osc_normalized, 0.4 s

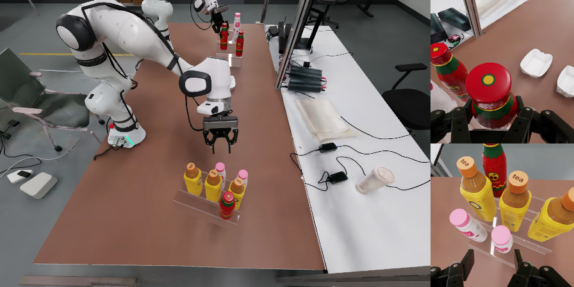R 545 -804 281, 7 -50 -86, -99 -10 -3, 62. L 551 304 249, 44 -55 -71, -78 -63 0, 58. Camera 534 -1246 930, -2 59 -80, 100 4 0

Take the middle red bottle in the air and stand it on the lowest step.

[-0.005, -0.002, 0.000, 0.004, -0.002, -0.001, -0.46, -0.002, 0.001, -0.003, 0.000, 0.000, 0.000, 0.07]
